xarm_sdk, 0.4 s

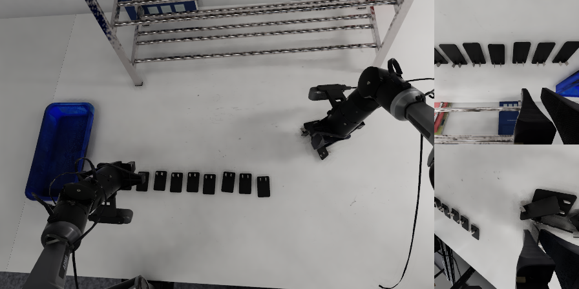R 361 -103 25, -16 41 -90, 31 -84 -44, 21. L 280 352 84, 61 -2 -79, 4 100 0, 26. Camera 22 20 823, 39 14 -91, 4 -99 -14
right.set_servo_cartesian([360.8, -103.1, 24.9, -154.0, 0.4, 20.6])
right.set_gripper_position(182)
left.set_servo_cartesian([279.8, 351.7, 84.0, -179.9, 37.5, 177.8])
left.set_gripper_position(224)

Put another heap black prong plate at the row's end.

right.set_servo_cartesian([360.5, -103.0, 24.4, -154.0, 0.4, 20.6])
right.set_gripper_position(0)
left.set_servo_cartesian([278.9, 337.0, 85.1, -183.2, 36.3, 169.2])
left.set_gripper_position(227)
